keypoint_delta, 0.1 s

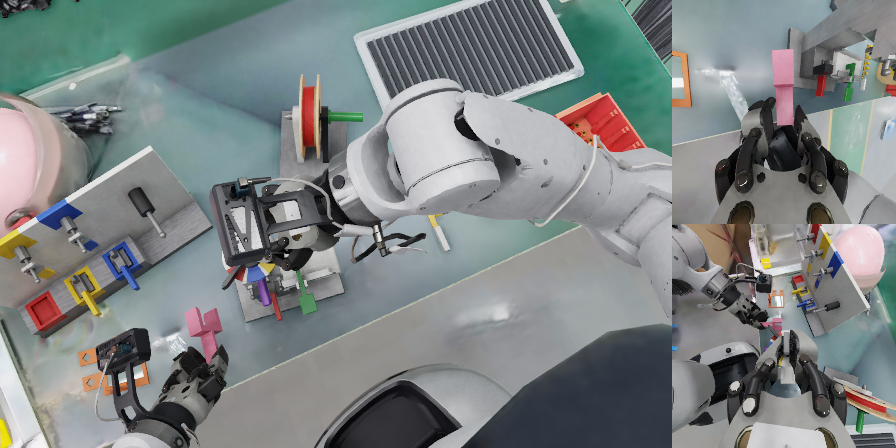R -101 600 131, -78 57 -24, -29 0 96, 7. L -169 800 17, 20 75 63, 82 -48 32, 23. Camera 891, 0 97 25, 100 0 0

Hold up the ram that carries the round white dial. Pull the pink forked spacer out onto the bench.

R500466501498501508502501494 L507508523434526489468495502
